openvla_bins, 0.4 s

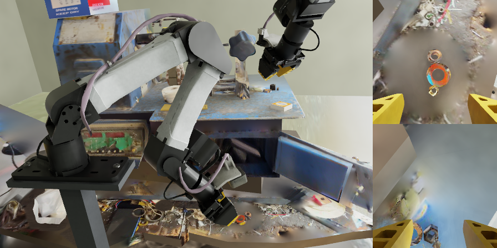R 259 -149 887, -17 57 80, 89 -27 38, 46. L 104 214 743, 67 60 43, 26 35 -90, 58. Camera 545, -9 -91 -40

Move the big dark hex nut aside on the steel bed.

128 132 131 127 126 128 121 128 128 128 128 128 128 155
